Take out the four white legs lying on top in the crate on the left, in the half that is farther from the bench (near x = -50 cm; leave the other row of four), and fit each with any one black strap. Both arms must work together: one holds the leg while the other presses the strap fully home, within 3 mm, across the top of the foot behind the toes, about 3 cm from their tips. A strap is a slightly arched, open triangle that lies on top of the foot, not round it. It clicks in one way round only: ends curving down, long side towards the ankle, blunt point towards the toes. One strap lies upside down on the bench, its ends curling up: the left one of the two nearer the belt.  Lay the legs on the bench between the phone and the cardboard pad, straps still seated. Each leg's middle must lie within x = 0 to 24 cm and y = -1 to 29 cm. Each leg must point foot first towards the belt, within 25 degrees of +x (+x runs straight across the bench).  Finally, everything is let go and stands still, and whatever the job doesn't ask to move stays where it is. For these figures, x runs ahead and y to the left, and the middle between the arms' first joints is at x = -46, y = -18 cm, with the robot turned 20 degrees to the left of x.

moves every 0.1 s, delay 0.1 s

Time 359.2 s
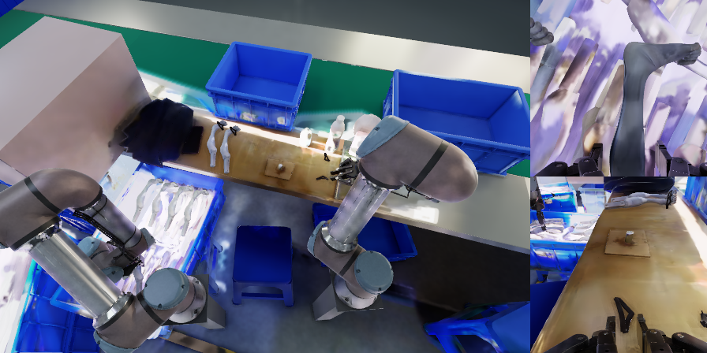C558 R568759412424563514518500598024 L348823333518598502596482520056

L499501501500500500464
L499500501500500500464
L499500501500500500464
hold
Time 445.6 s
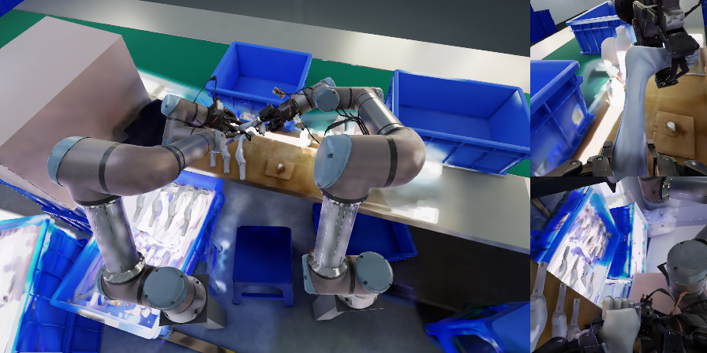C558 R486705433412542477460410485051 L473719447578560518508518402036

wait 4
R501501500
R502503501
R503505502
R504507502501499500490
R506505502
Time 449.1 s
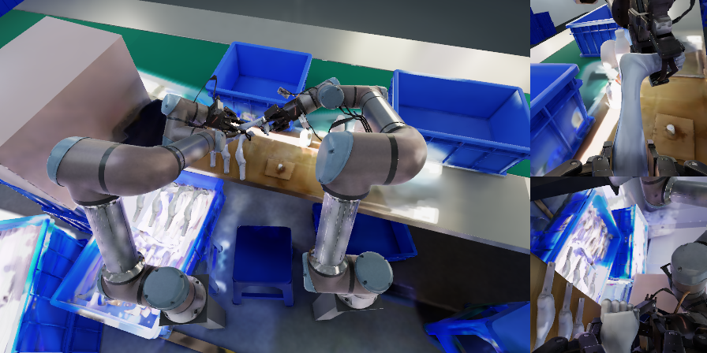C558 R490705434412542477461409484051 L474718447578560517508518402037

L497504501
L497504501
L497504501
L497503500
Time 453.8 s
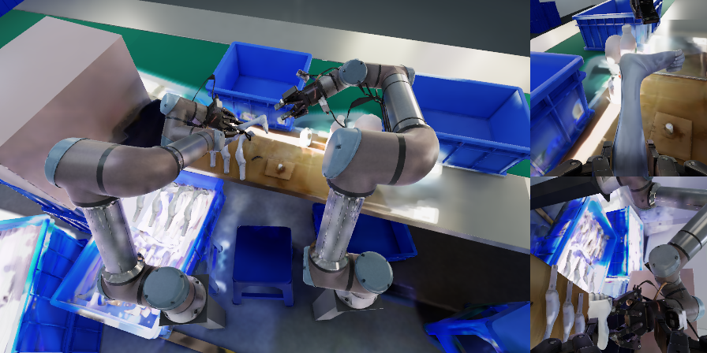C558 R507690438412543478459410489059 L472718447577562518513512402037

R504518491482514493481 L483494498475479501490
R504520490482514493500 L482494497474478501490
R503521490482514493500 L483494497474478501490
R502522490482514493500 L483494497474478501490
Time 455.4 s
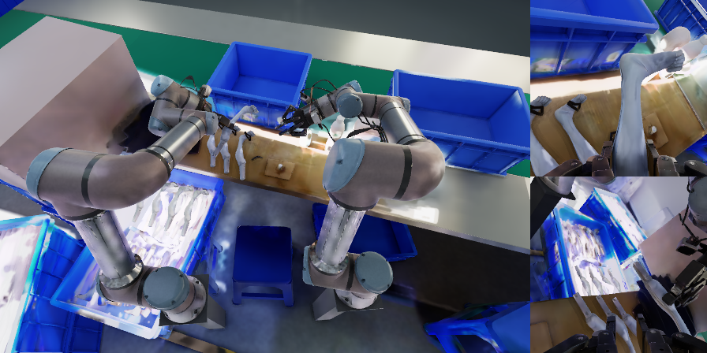C558 R508707432415551488451429550023 L460713445564576510566452442037

R494520498487509495500 L491497497482485501490
R494519498488509495500 L492497497484486500490
R493520499488509495500 L492497497483486500490
R492522500487509495500 L492498497482485500490
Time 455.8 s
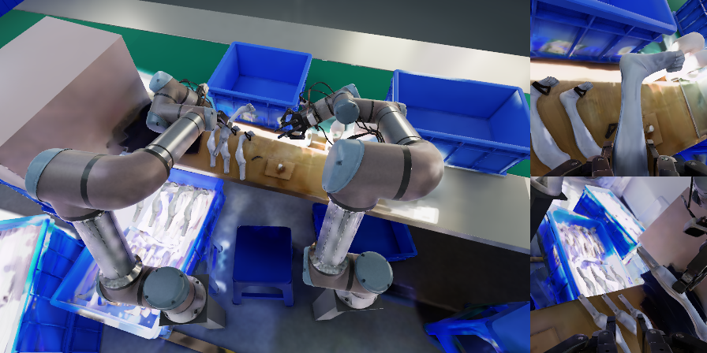C558 R507711432416553490452436560023 L458713444563578507572446457037

R492522500488509495500 L492498498483486501490
R491523501487509495500 L492499497483486501490
R490524502487509495500 L493500497482485501490
R490523502487509495500 L493500497483486501490
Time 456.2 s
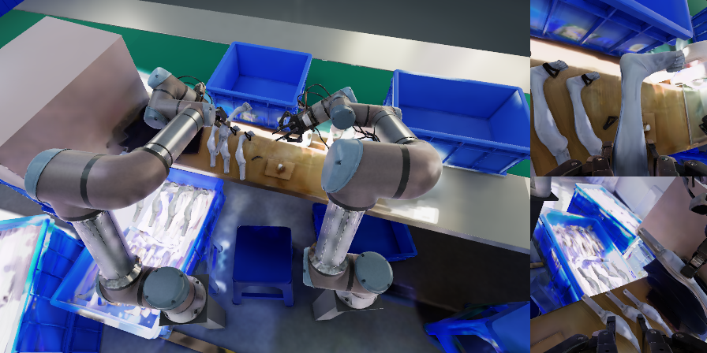C558 R505716432417556491455445570023 L456712444561579503577441474037

R490524503487509495500 L493500497483485501490
R489524504488509495500 L494500497482486501490
R489524504488509495500 L494500497482486501490
R489524505488509495500 L494501497482486501490
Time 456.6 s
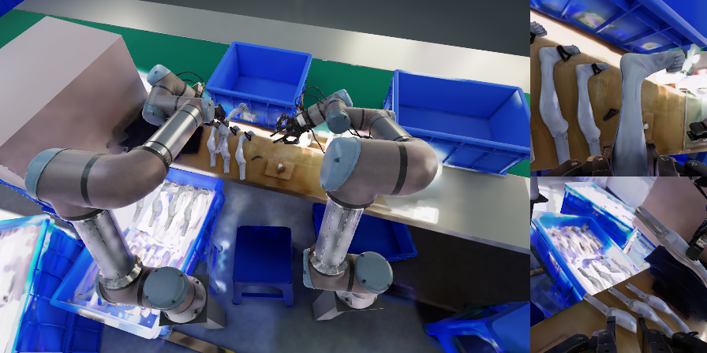C558 R503721433419558491458454578023 L455711443560580499579440492037

R488524505487509496500 L494501497483486500490
R488524506487509496500 L494501497483486500490
R490520504490508497500 L496501497486488500490
R490520505490507496500 L496501497486489500490
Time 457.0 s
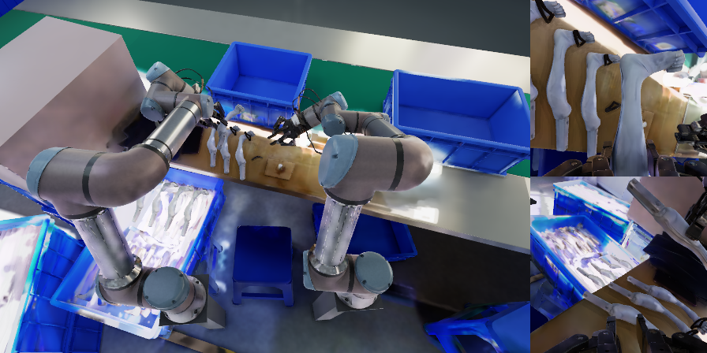C558 R500725435420559491462462584023 L454711442560580495580440507037

R490520505490507496500 L496501497486489501490
R490521506489508496500 L496501497486488501490
R491518505491507496500 L497501498488490501490
R491519506491507496500 L497501498487489500490
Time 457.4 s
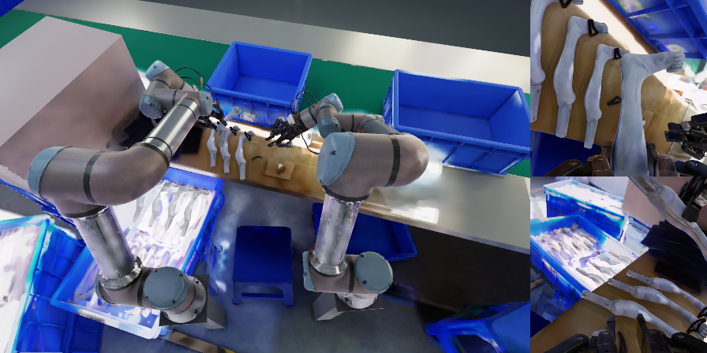C558 R498730436421561491468471590023 L453711441560579491579443523037

R490520506491507496500 L497501497487489500490
R490521507490507496500 L497501497485488500490
R491519506491506497500 L497501497487489500490
R491519507490507496500 L497501497487489501490
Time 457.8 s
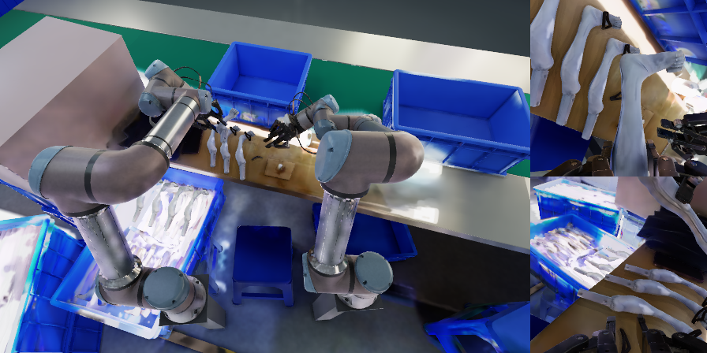C558 R496734438423563491472479594023 L452710441561579488576446536037

R491520507490507496500 L497501497486489501490
R490521507489508496500 L497501497486488501490
R491519506491507497500 L498501498487490500490
R491519506491507496500 L498501497487489500490
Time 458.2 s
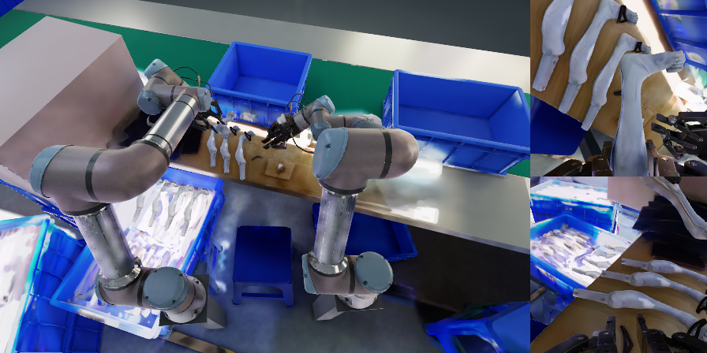C558 R494738440424564491477487597023 L451710440561578485573452549037

R492519506491507496500 L498501497487489500490
R492520506491507496500 L498501497487489500490
R492520505491506496500 L498501497487490500490
R494516504493505498500 L498501498490492500490
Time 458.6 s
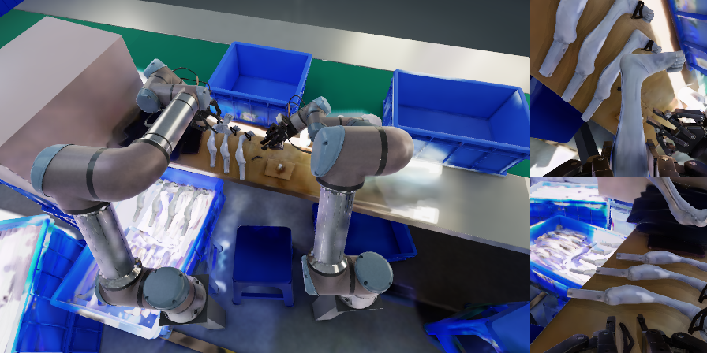C558 R492742441425566491483495598023 L451710439562576483568458560037

R495515503495503498500 L498502498491493500490
R495514503497502499500 L498502499491493501490
R496514503 L498502499491493501490
R496514502 L498502499491493501490
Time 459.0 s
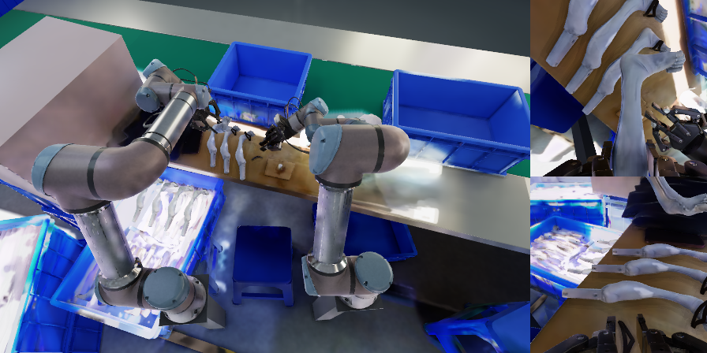C558 R491746442426567490486499599023 L450710439563575481564463567037

R496513502 L499501498492493500490
R496512502 L499501498492494500490
R496511502 L499501498493495500490
R497511501 L499502499494495500490
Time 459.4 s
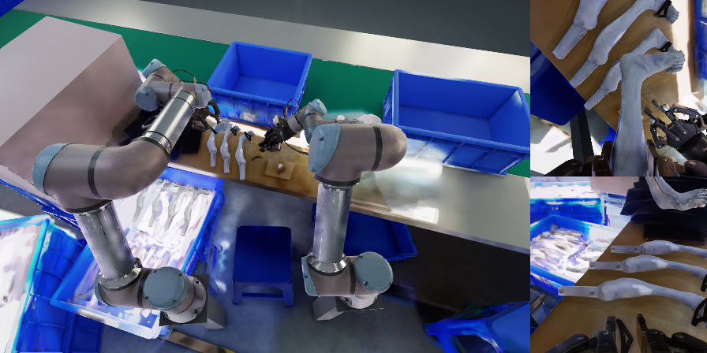C558 R490748443426567490486499599023 L450710438564574480561468572037

R497510501 L499502499494495500490
R498510500 L499502499495496500490
R498509500 L499502499495496500490
R498508500 L499502499495496500490
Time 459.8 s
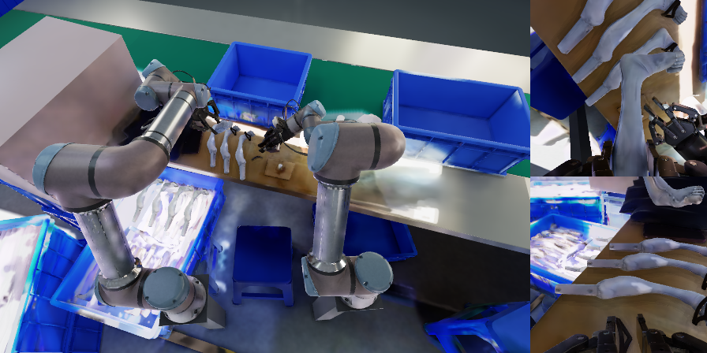C558 R489750444426567490486499599023 L450710438565573479558472577037

R498508500 L499502499496497500490
R499507500 L499502500496497500490
R499507500 L499501500496497500490
R499507500 L499501500496497500490
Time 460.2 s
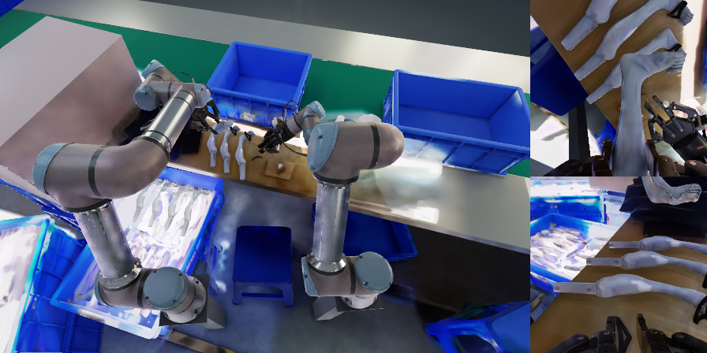C558 R489751444426567490486499599023 L450710438565573478556474579037

R499507500 L499501500497497500490
R499507500 L499502499497497500490
R498507500 L499502499497498500490
R498506500 L499502499497498500490
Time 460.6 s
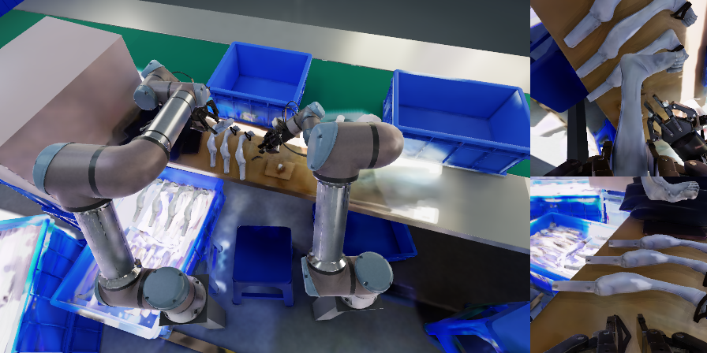C558 R489752444426567490486499599023 L450710438566572478554476581037

R498506500 L499502499496498501490
R498506499 L500502499496498501490
R499506499 L500501500497498500490
R499505499
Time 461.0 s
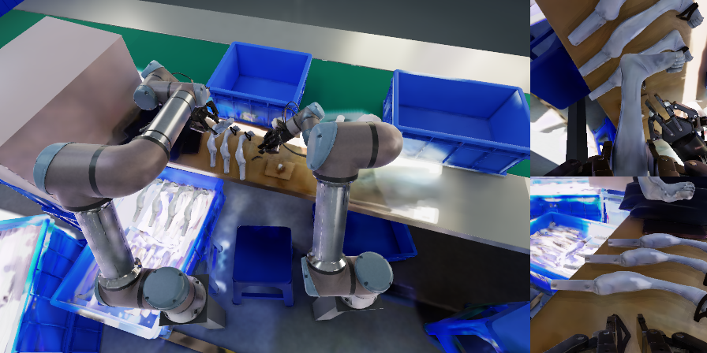C558 R489753444426567490486499599023 L450710437566572477552479583037

R499505499
R499504499
R499504499
R499503499
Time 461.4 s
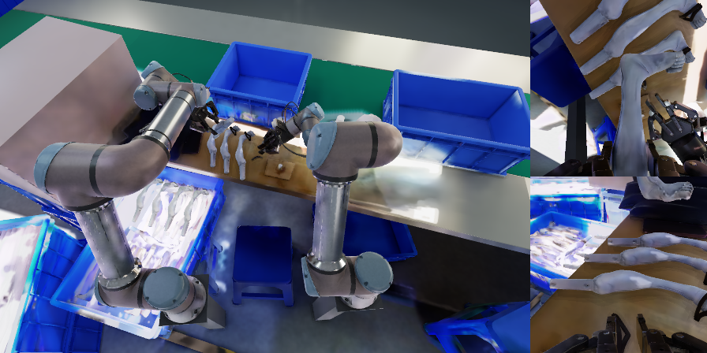C558 R489754444426567490486499599023 L450710437566571476551480584037

R499502499
hold
hold
hold
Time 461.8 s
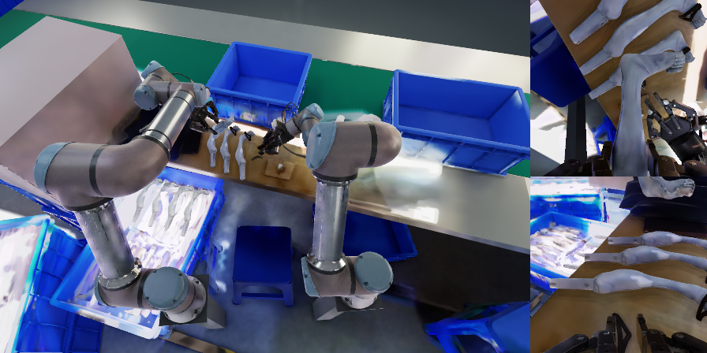C558 R489755444426567490486500599023 L450710437566571476551480584037

hold
R501500500
R501501500
R501502500
R501503500
R501504500
R501505499
R501505499
R501505499
R501505500
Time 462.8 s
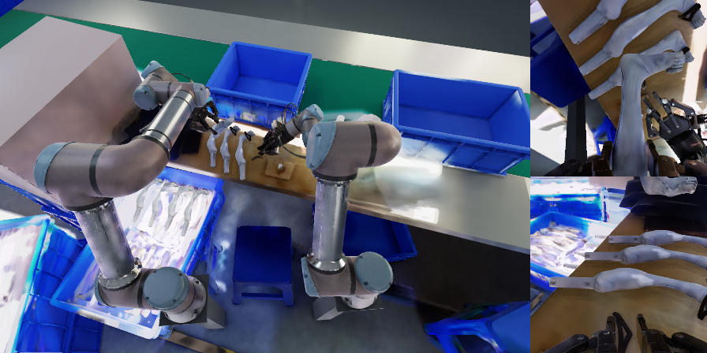C558 R489756444426567490486500599023 L450710438566571476551480583037

R501505500
R501505500
R501505500
R501505500
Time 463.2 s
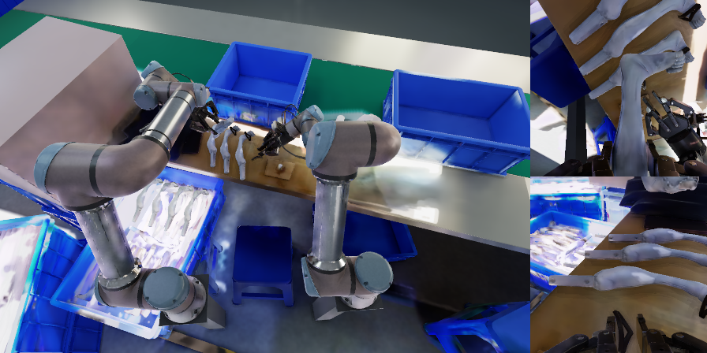C558 R489757444426567490486500599023 L450710438566571476551480583037

R501504500
R501504500
R502504500
R502504500
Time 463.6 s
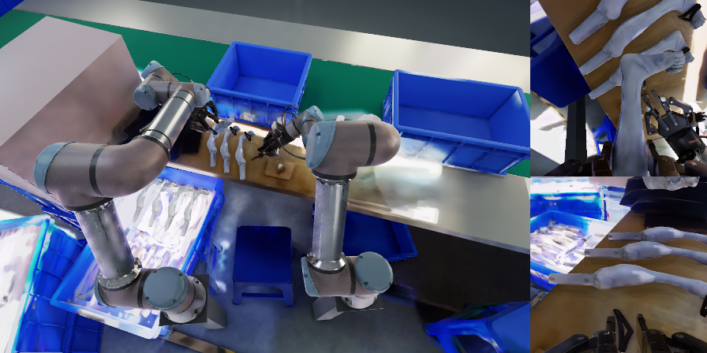C558 R489758444426567490486500599023 L450710438566571476551480583037

R502504500
R501504499
R501504499
R501505499
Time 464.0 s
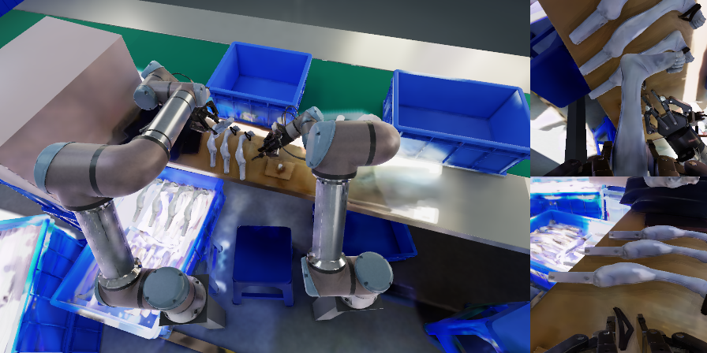C558 R489759444426567490486500599023 L450710438566571476551480583037

R501505500
R501505500
R501505500
R501505500
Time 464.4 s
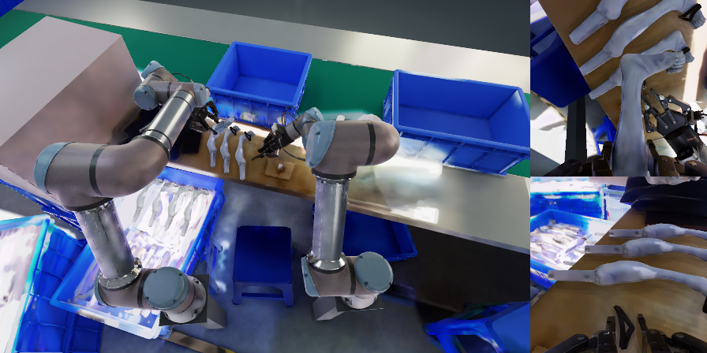C558 R489760444426567490486500599023 L450710438566571476551480583037

R501505500
R501505500
R501504500
R501504500
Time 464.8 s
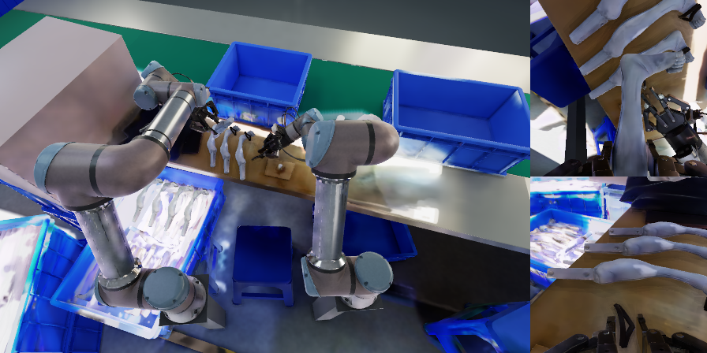C558 R489761443426567490486500599023 L450710437566571476551480583037

R501504500
R500504500
R500504499
R499504499
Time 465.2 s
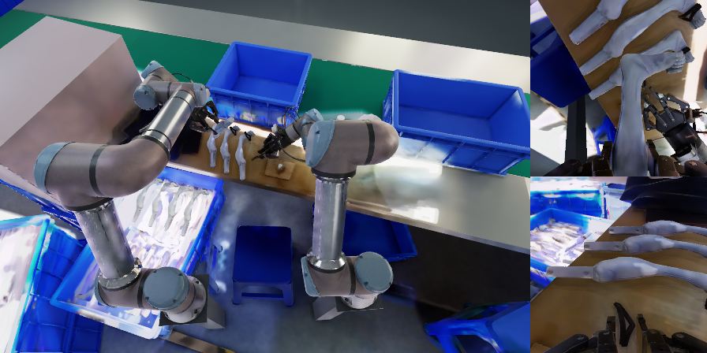C558 R489761443426567490486500599023 L450710437566571476551480583037

R499504499
R499504499
R499504499
R499504500
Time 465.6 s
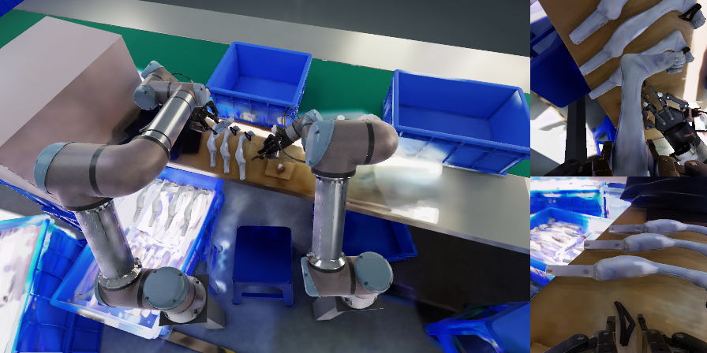C558 R489762443426567490486500599023 L450710437566571476551480583037

R499505500
R499504500
R499504500
R499503500
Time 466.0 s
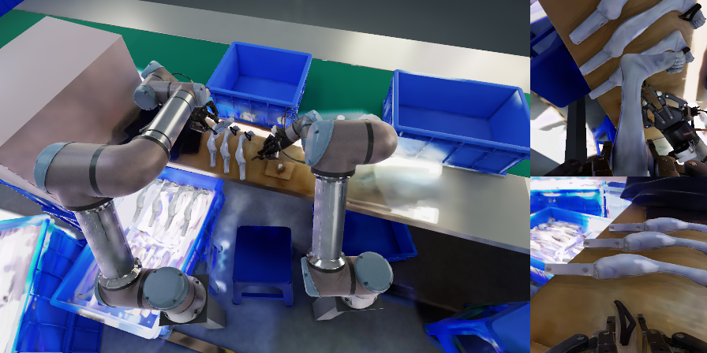C558 R489763443426567490486500599023 L450710437566571476551480583037

R499504500
R500504500
R500504500
R500504500
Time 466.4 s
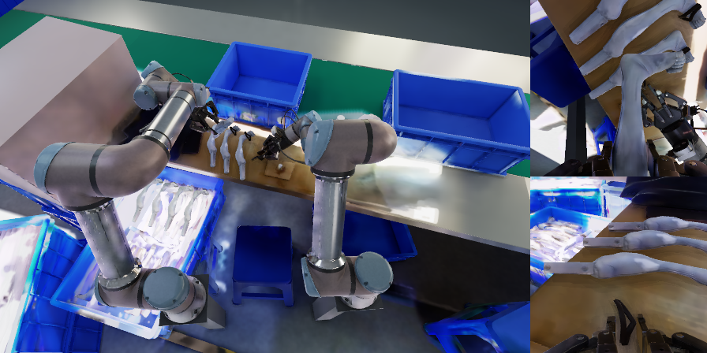C558 R488764443426567490486500599023 L450710437566571476551480583037

R500503500
R500504500
R500504500
R500504499
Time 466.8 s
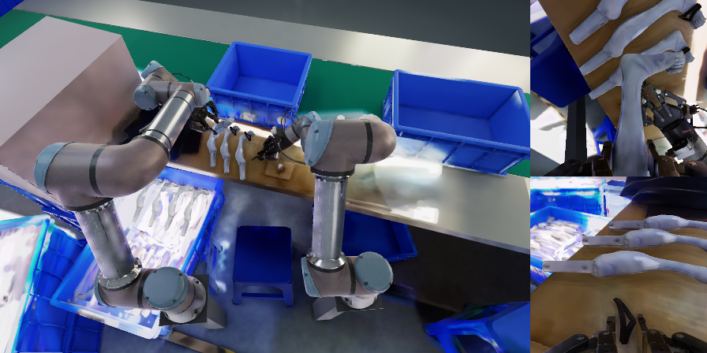C558 R488765443426567490486500599023 L450710437566571476551480583037

R500505499
R500500500
hold
R500499500
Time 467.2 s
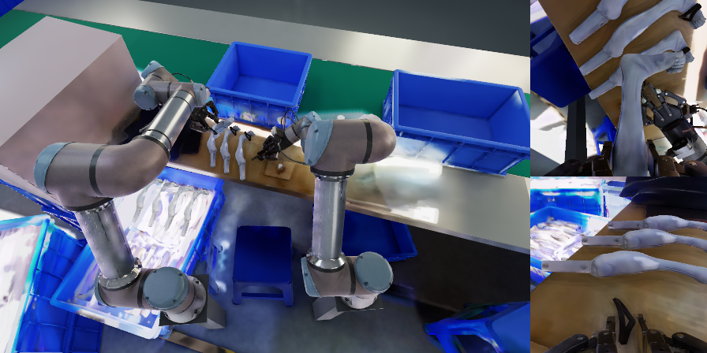C558 R488765444426567490486500599024 L450710437566571476551480583037

R501498500
R501497500
R501497500
R501498500500500500485
R501499500501500500485
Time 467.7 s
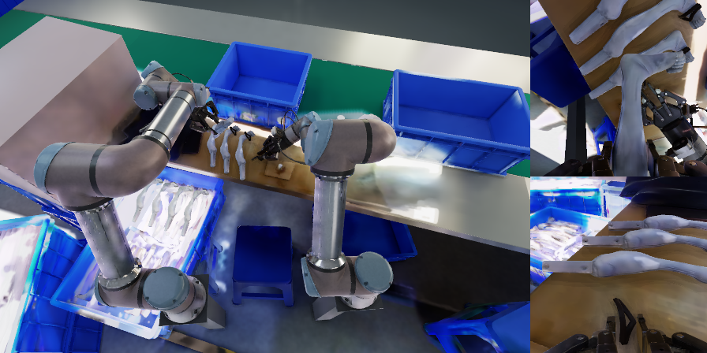C558 R488765443426567490486500599024 L450710437566571476551480583037

R501499501501500500485
hold
R501499501501500500491
hold
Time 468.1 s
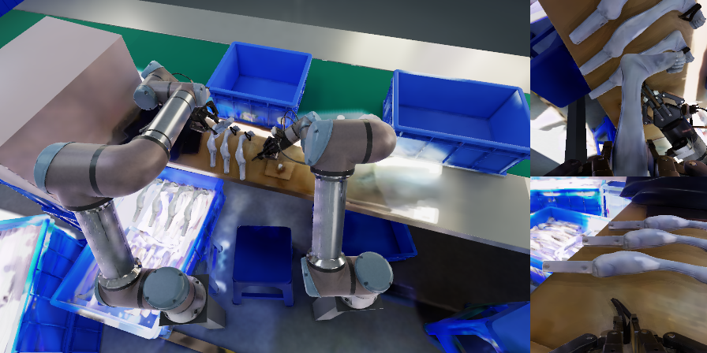C558 R488765443426567490486500599010 L450710437566571476551480583037

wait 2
R500495500
R500491500
R500480500
R500469500
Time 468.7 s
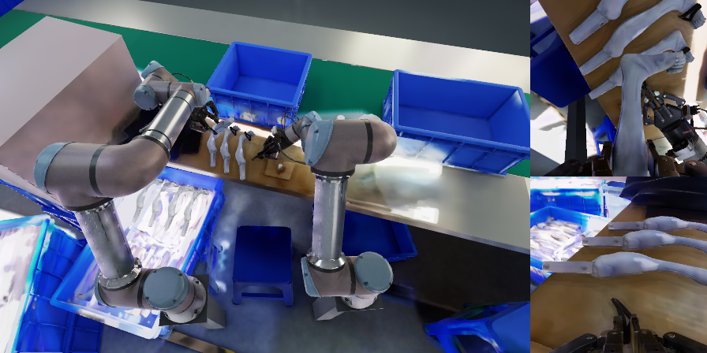C558 R488764444426567490486499599010 L450710437566571476551480583037

R500473500
R499479501
R499487500
R499493500
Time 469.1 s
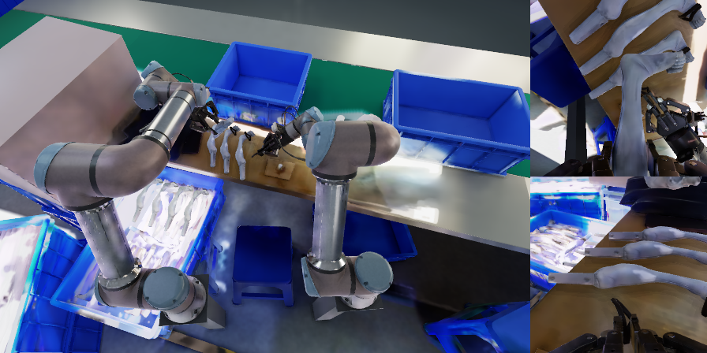C558 R488758443426567490486499599010 L450710437566571476551480583037

R499496500
R499498500
hold
hold
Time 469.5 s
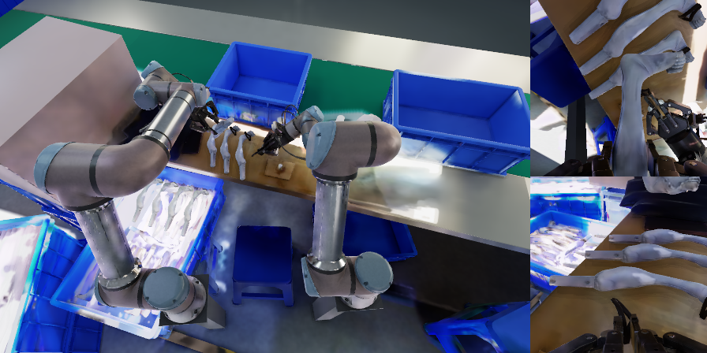C558 R488757443426567490486499599010 L450710437566571476551480583037

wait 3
R494484501500507502500
R488468503501515504500
R481453504501521507500
R476445504502526508500
